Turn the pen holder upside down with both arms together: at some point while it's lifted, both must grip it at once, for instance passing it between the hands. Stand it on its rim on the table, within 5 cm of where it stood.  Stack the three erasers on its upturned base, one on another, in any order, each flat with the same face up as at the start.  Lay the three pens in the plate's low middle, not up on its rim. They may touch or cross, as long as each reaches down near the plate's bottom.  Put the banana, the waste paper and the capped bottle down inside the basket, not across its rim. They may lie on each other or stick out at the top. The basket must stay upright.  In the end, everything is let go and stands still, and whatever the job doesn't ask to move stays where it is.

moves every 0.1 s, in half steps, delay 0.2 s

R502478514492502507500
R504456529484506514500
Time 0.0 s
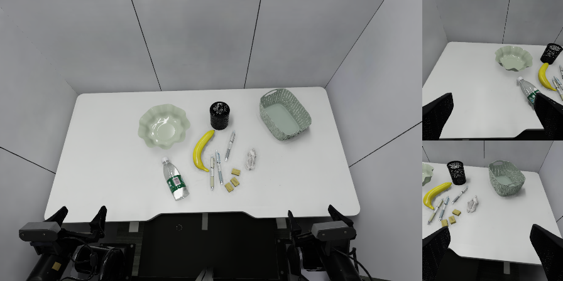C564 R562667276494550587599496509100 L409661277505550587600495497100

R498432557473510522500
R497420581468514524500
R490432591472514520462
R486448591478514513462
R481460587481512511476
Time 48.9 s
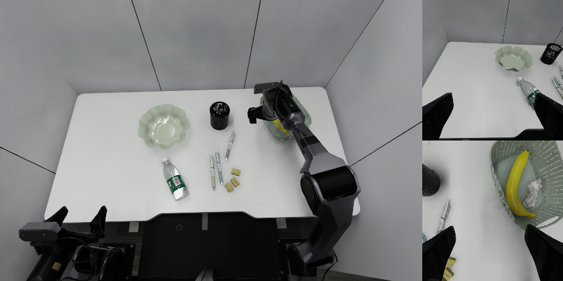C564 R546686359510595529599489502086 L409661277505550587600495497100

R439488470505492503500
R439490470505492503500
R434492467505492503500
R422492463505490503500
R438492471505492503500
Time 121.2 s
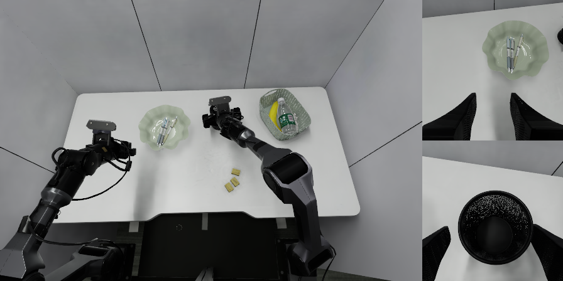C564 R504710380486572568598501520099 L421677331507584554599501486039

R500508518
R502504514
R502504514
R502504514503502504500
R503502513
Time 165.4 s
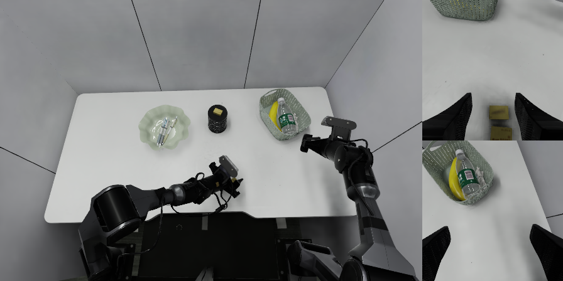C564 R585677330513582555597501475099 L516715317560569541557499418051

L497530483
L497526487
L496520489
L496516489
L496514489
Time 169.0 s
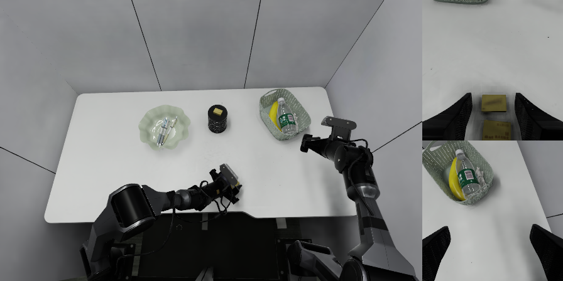C564 R585677330513582555597501475099 L516726314558570541557501418051

L502512501
L502508501
hold
hold
hold
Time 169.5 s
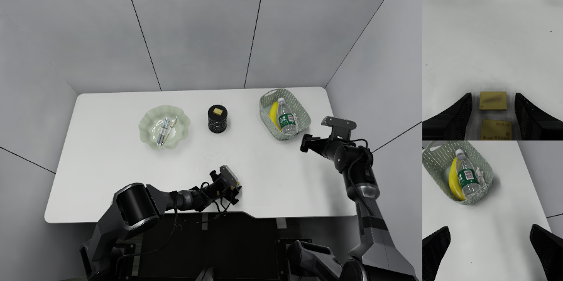C564 R585677330513582555597501475099 L516729314558570541557501418051

hold
L502498501500498500495
L502498501500498500495
L500498500500500500492
L502498501500500500492
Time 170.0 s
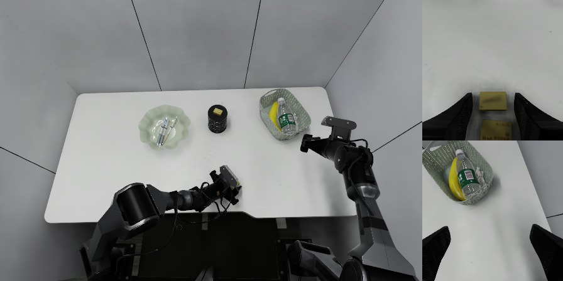C564 R585677330513582555597501475099 L516729314559570541557501418048

L502498501500500500492
L499498502500500500492
L501498503500500500492
L501498503500500500492
L501498503500500500492
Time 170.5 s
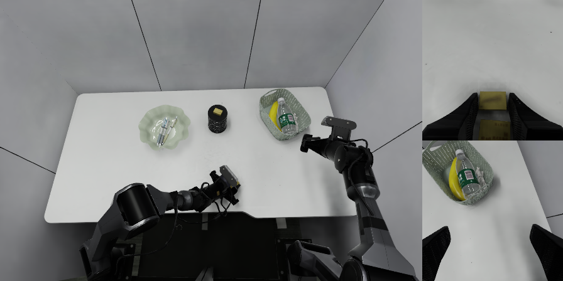C564 R585677330513582555597501475099 L516729314558570541557501418034

L499498502500500500495
L499498502500500500495
L499470506502500496506
L497440510502498492500
L490410538498494490500
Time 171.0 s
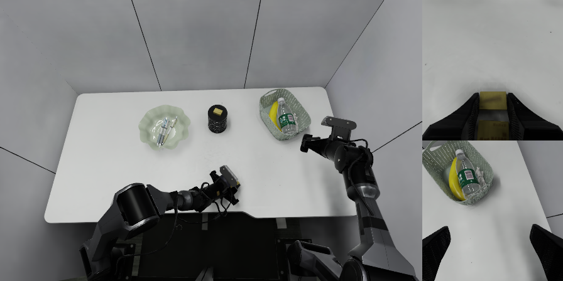C564 R585677330513582555597501475099 L516728314559570541557501418032

L484392564493488487500
L475396590491484491500
L472400609490480493500
L473416603495480497500
L474432592496482500500
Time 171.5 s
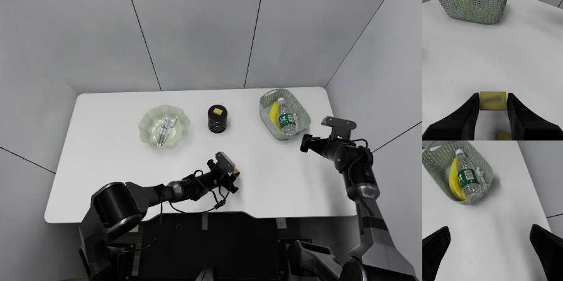C564 R585677330513582555597501475099 L514711325561566544563494422032

L476442584497484501500
L483458556497490501500
L482460558499488502500
L480460566498486504500
L478456581500484504500
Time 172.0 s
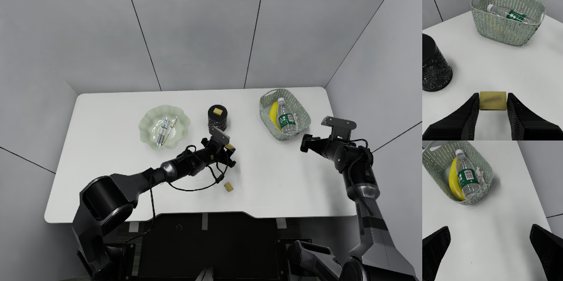C564 R585677330513582555597501475099 L510702341556567548570492429032

L480468562500486504500
L477474564500486504500
L475474572500482504500
L474470583499480506500
L478474563500484504500
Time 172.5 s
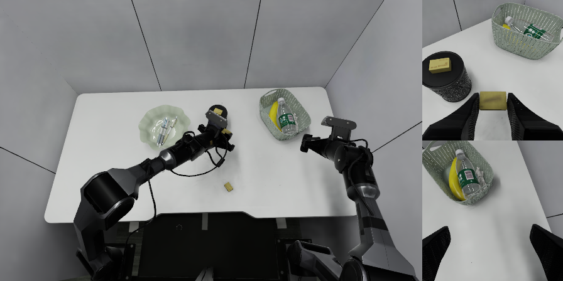C564 R585677330513582555597501475099 L507696354550568554577494436032

L475478564502484505500
L474482565502482505500
L476484566502482505500
L478484558502482505500
L479486547500486504500
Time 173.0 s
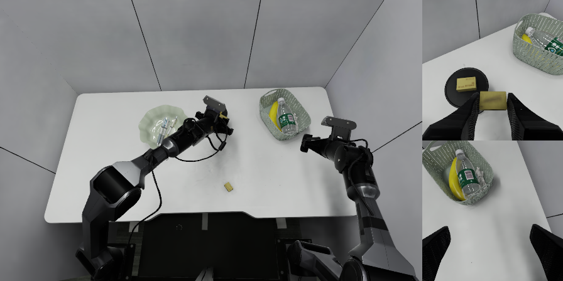C564 R585677330513582555597501475099 L504692366543569559583497444032

L482492540500488504500
L484496532501490503500
L484498528501492503500
L486500524499492502500
L486498524499492502500
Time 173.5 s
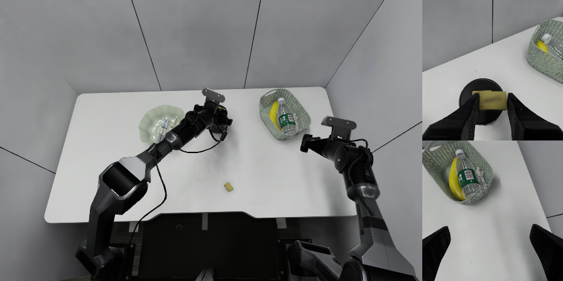C564 R585677330513582555597501475099 L502692373537569562587499450032

L486496524499492502500
L486496524501492503500
L487494518501494503500
L488492512
L489490508
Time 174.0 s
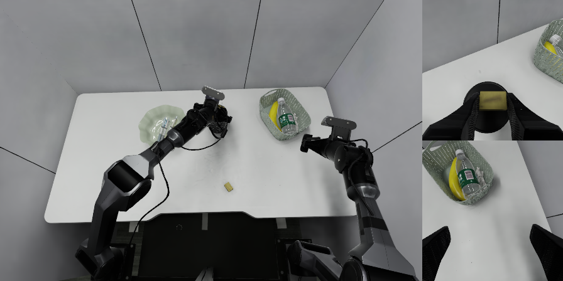C564 R585677330513582555597501475099 L501694377534570564588500453032

L489490508
L489490508
L489488508
L491488509
L492490507
L490490506
L490490506
L490490506
L490490506
L490490506
L490490506
L493490505
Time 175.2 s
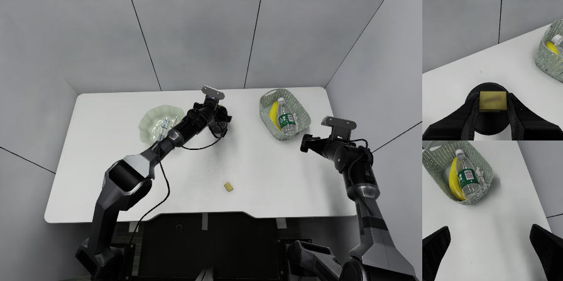C564 R585677330513582555597501475099 L501694377533570564588501453032

L496492504
L497494501
L500496500
L499496502
L500496500
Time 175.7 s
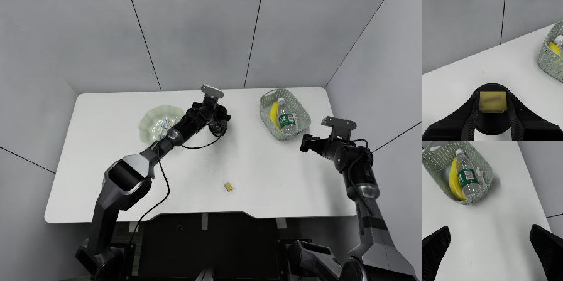C564 R585677330513582555597501475099 L500694378532570564589501454032

L500496500
L500496500
L500496500
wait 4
L500504500
L500512500
L500518500
L502518501
L503524499
L503528499
L503526499
L503526499
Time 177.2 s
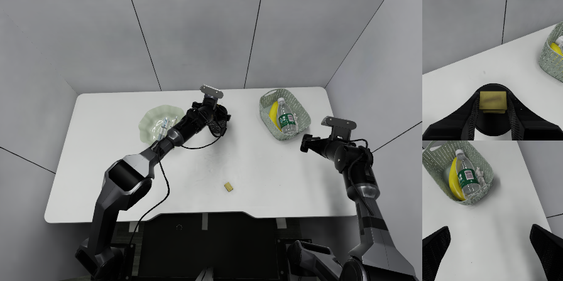C564 R585677330513582555597501475099 L500694378532569565589501455032

L503522499
L501520498
L501518498
L501516498
L501514498
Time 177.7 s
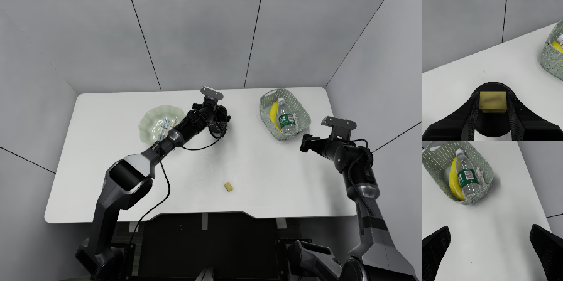C564 R585677330513582555597501475099 L500696378532569565589501455032

L503514499
L503514499
L503514499
L501514498
L501514498
L501512498
L501510498
L501510498
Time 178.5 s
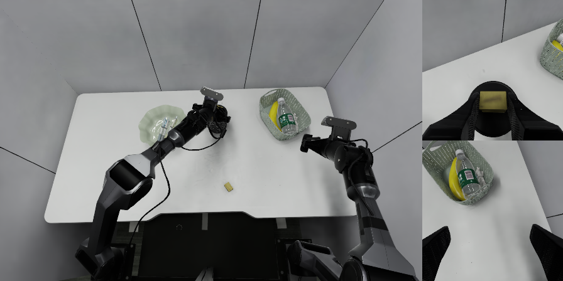C564 R585677330513582555597501475099 L500697378532569564589501455032

L500508500
L500506500
hold
hold
hold
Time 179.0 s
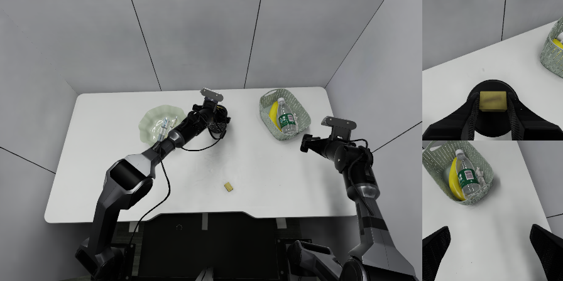C564 R585677330513582555597501475099 L500698378532570564589501454032

L500500500500500500520
L500500500500500500520
L500500500500500500512
hold
hold
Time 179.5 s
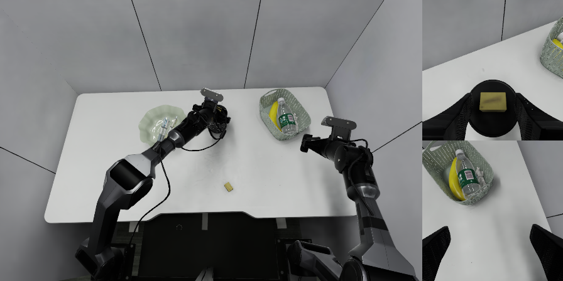C564 R585677330513582555597501475099 L500698378532570564589501454050

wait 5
L501472494501502498500
L502444487504504496500
L506442461504512496500
L511444434504518496500
L517456417504522496500
L519470436504518497500
L521484435504518497500
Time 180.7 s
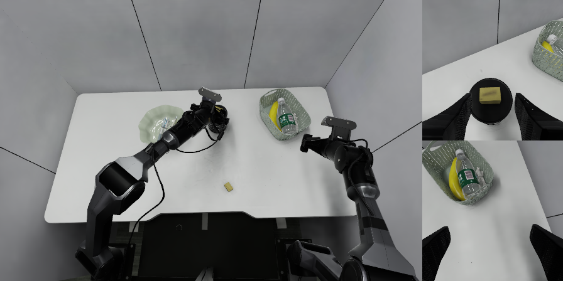C564 R585677330513582555597501475099 L500691371537568563586500449051

L520494428503520499500
L521502412501522498500
L520496432501518498500
L520500434501518498500
L518504428501520498500
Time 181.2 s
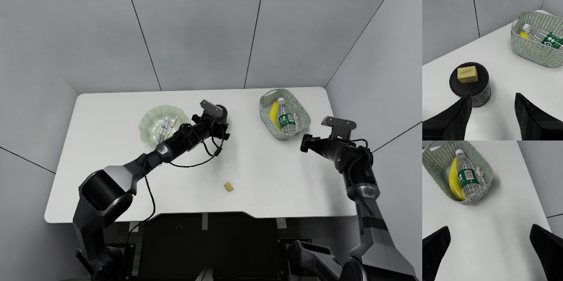C564 R585677330513582555597501475099 L502691357545568558579500438051

L518512415501522498500
L517506435503518499500
L519508436503516499500
L519512431501518498500
L519520418501520498500
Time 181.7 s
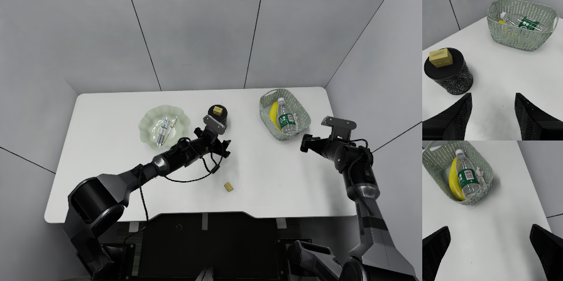C564 R585677330513582555597501475099 L504694345551569552571500430051

L516512436501518498500
L517516439501518498500
L517520435501518498500
L518528424501522498500
L514520440501516498500
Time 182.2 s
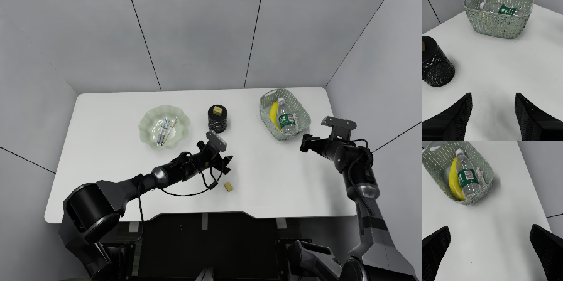C564 R585677330513582555597501475099 L506700331556569545563500422051

L515524443501516498500
L516530441500516500500
L514538436502518501500
L513534446501514503500
L509538460500512504500
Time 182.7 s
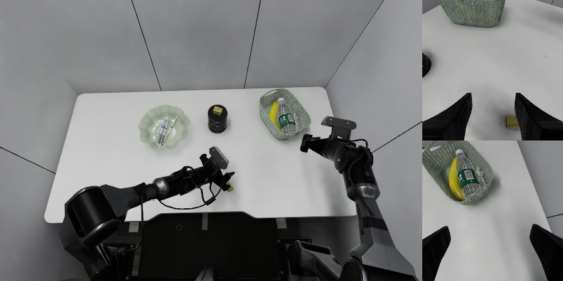C564 R585677330513582555597501475099 L509707318561569538553500415051

L508538470498508504500
L505538476498506504500
L504536478498506504500
L505530480498506504500
L506524483
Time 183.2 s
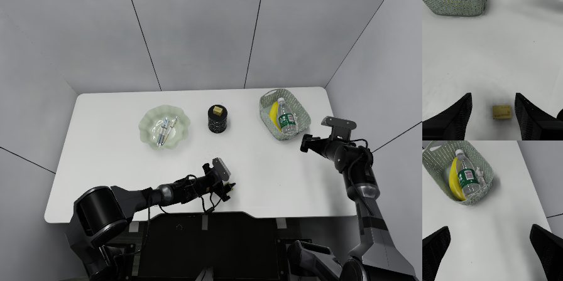C564 R585677330513582555597501475099 L509713313561571534548501412051

L505520485
L504520484501504503500
L503520486501504503500
L503520486498504504500
L504514488
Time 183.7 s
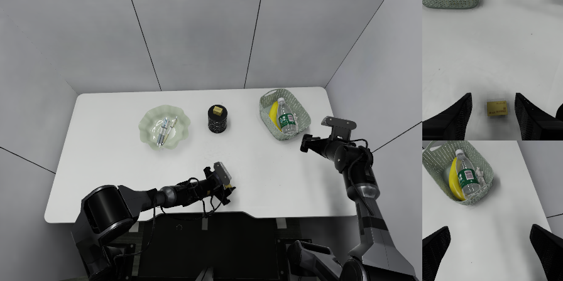C564 R585677330513582555597501475099 L510717311561572533546501411051

L503508490
L504506493
L504504493
L504504493
L504504493
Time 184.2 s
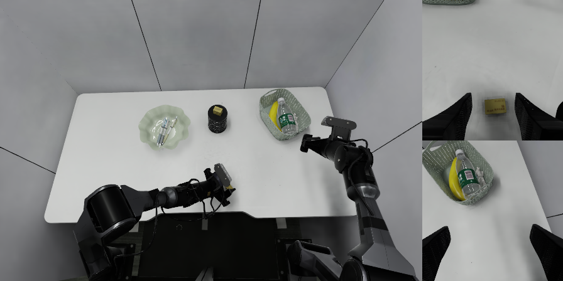C564 R585677330513582555597501475099 L510719310561573532546501411051

L503504495
L503504495
L503502495
L503502495
L503502495
L503502495
L503502495
L503516495500494500500
L502528496500488500500
L501532498502486501500
L497528501502488501500
L497522501502492501500
L497520501
L498520499
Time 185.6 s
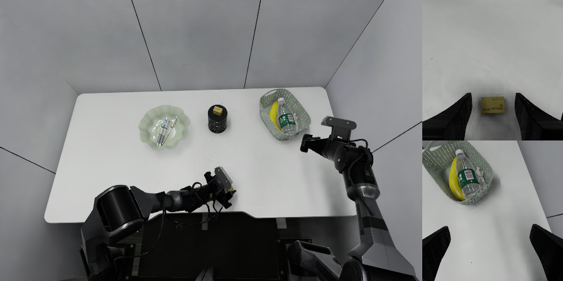C564 R585677330513582555597501475099 L510724309558573536551501414051

L498518499
L498516499
L498516499
L498510499
L499506497
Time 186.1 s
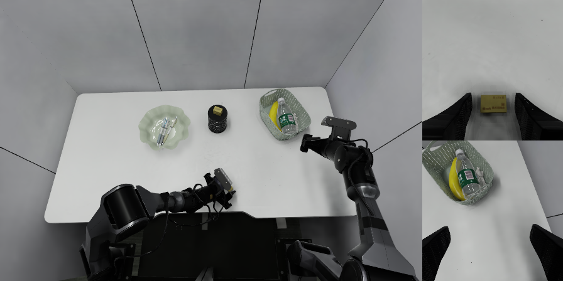C564 R585677330513582555597501475099 L510727310558573537553501415051

L499504497
L498504499
L499504497
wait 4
L498502499500500500495
L498500499500498500495
L498500499500498500492
L500500500500500500492
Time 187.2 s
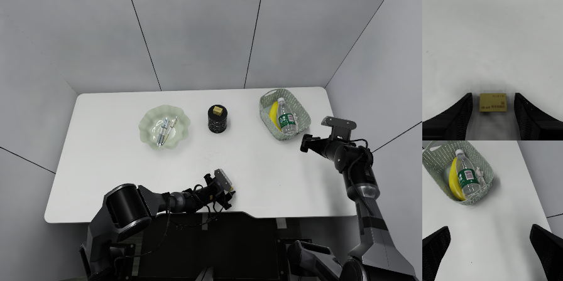C564 R585677330513582555597501475099 L510728309558573537552501415048

L500500500500500500492
L499500502500500500492
L499498502500500500492
L499500502500500500492
L499500502500500500492
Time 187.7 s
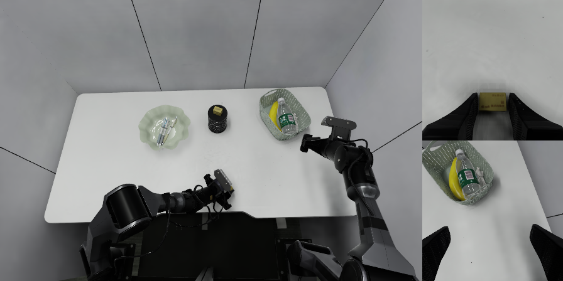C564 R585677330513582555597501475099 L510728309558573537553501415034

L499500502500500500495
L499500502500500500495
L499472506502498496506
L498442508502498492500
L495410533501492489500
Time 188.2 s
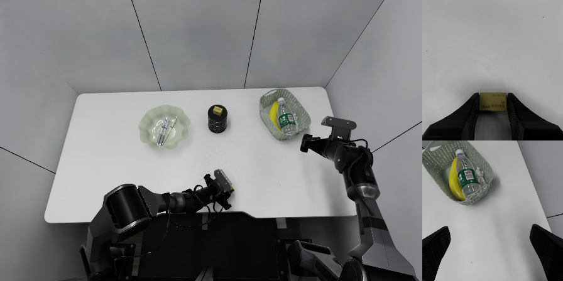C564 R585677330513582555597501475099 L510728309558573537553501415032

L491390558497488487500
L485390584496482491500
L485390602495478493500
L485398611496478496500
L483404615496476498500
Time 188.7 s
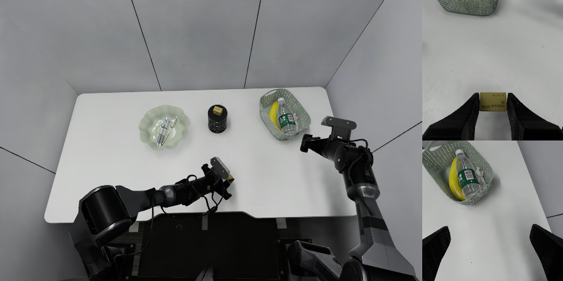C564 R585677330513582555597501475099 L509710320560569541559497419032

L480410617498476499500
L479414619499476502500
L480426608499476502500
L481444598498478504500
L481458587498480504500
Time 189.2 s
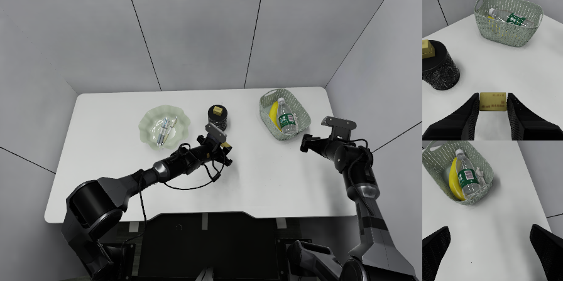C564 R585677330513582555597501475099 L507694341554568549570495429032

L484474559498486504500
L483472561498486504500
L483470570500484504500
L482466585500480504500
L484472564501484503500
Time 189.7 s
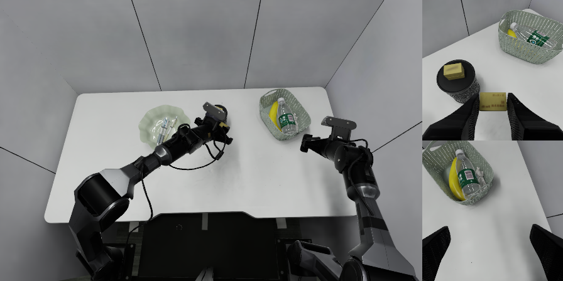C564 R585677330513582555597501475099 L505688355547569554578496437032

L480482564501482503500
L480490564501482503500
L483490565499482502500
L482490558498484504500
L483490547499486502500
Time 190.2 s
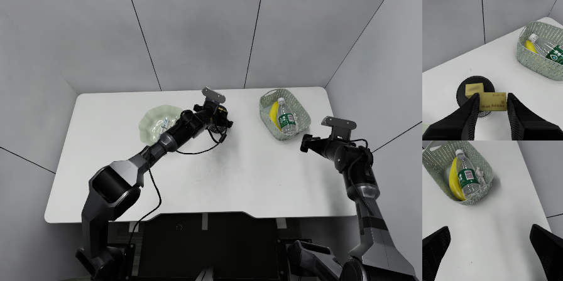C564 R585677330513582555597501475099 L503686369540570560584498446032

L485496535498490504500
L488502525498492504500
L488506519498494504500
L489506517498494504500
L489504517499494502500
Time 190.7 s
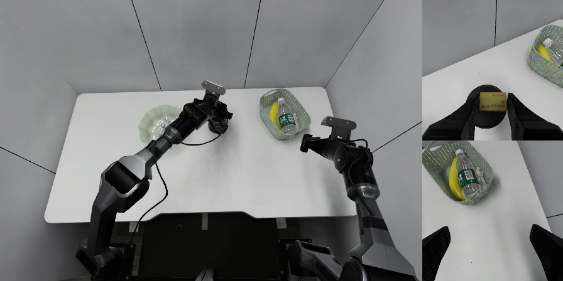C564 R585677330513582555597501475099 L502687376535571561587500451032

L489502517499494502500
L488502516499494502500
L488496514
L488492510
L489488508
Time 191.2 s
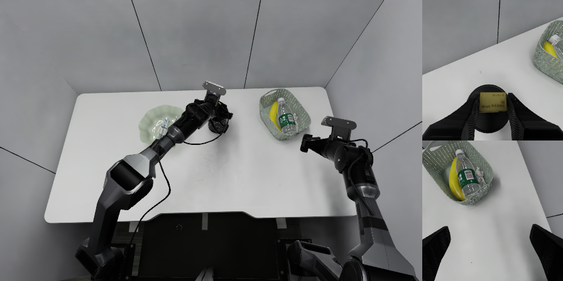C564 R585677330513582555597501475099 L502691377532573561588501452032

L490486506
L490484506
L490486506
L490486506
L490486506
L490486506
L490486506
L490486506
L490486506
L492486507
L493486505
L495488506
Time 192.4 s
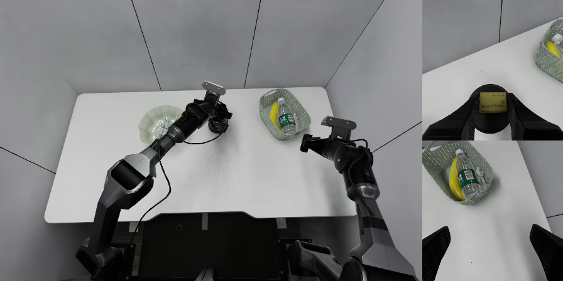C564 R585677330513582555597501475099 L501691378531573561588501453032

L494488504
L494488504
L494490504
L494490504
L494490504
L496490504
L496490504
L496490504
L496492503
L496492503
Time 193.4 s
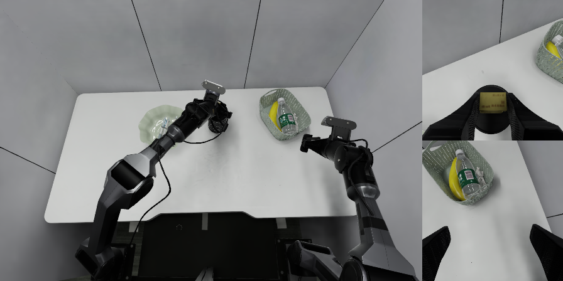C564 R585677330513582555597501475099 L501691378531573561589501453032

L496492503
L496492503
L496492503
L496492503
L497494501
L499494502
L500494500
L500494500
hold
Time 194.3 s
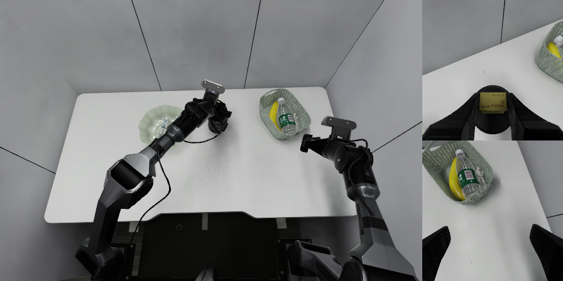C564 R585677330513582555597501475099 L500690379531573561589501454032

hold
L500506500
L501514498
L501518498
L501518498
L503518499
L503520499
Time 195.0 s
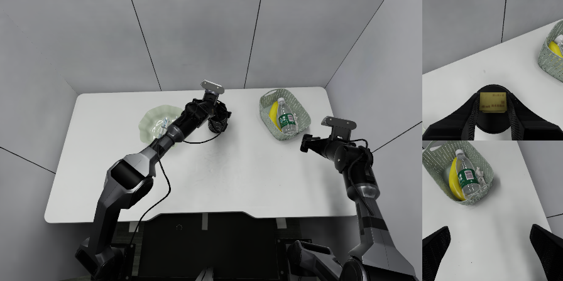C564 R585677330513582555597501475099 L500691379530573561589501454032

L503518499
L503518499
L503516499
L503514499
L503512499
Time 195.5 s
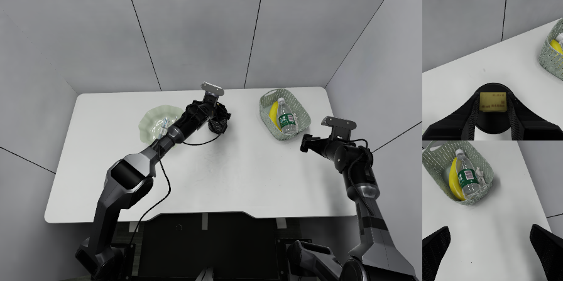C564 R585677330513582555597501475099 L500693378530573561589501455032

L503512499
L503510499
L503510499
L503510499
L503510499
L503510499
L503510499
L503510499
L503510499
L503508499
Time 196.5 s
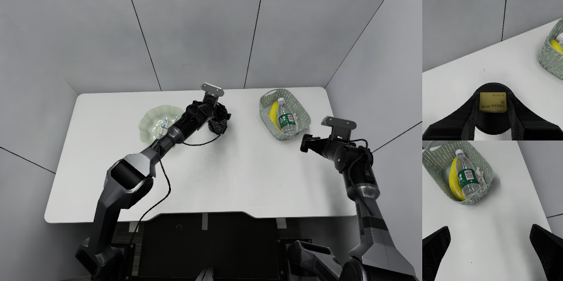C564 R585677330513582555597501475099 L500694378531573561589501454032

L500506500
L500506500
L500506500
L500506500
L500504500
L501506498
L501506498
L501506498
hold
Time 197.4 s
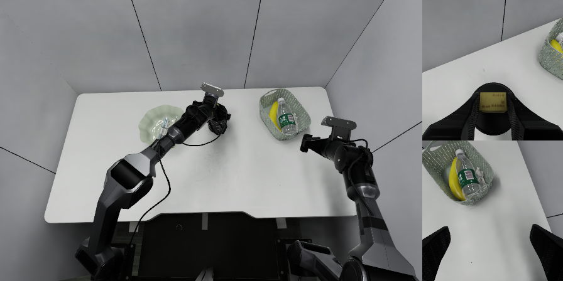C564 R585677330513582555597501475099 L500694378531572562589501454032

hold
hold
L502502501500500500520
L502502501500500500520
L502500501500500500512
hold
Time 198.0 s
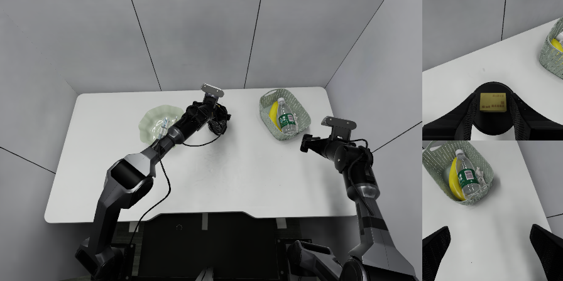C564 R585677330513582555597501475099 L500695378531573561589501454050

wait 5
L500496500
hold
hold
hold
hold
L500470500
L500444500
L482414487497496501500
L462396472495492502500
L442410460494490504540
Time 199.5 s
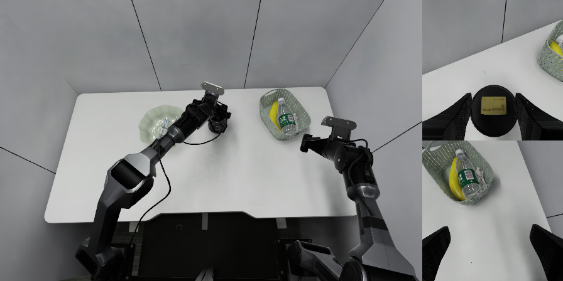C564 R585677330513582555597501475099 L500691379531572562589501455051

L431434455494490504540
L425460454492490503535
L419486453489490504516
L414494453490488506506
L414496453491488504500
